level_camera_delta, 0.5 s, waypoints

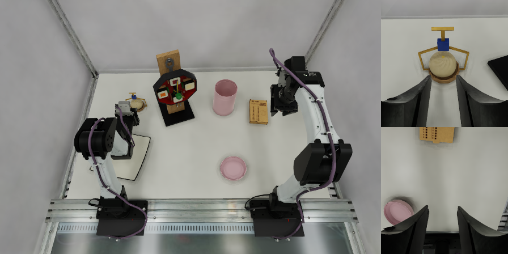R 319 755 489, 2 94 35, 100 -1 -3, 37. L -304 884 599, 1 5 100, 100 0 -1, 34. Camera 970, -3 87 49, 100 3 0

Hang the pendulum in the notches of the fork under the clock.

R500500500500500500501 L499490509503500500501
